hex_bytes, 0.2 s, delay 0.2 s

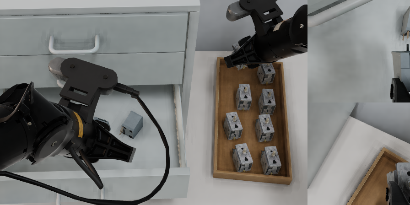R 179 661 614, -29 80 52, 88 1 48, 25. L -83 588 374, 17 87 46, 93 1 -37, 19. Camera 765, 1 80 60, 100 -1 0

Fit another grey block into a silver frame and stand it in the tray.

7D677F6AE7B18387A4FFF8157D97818097FA928FFF
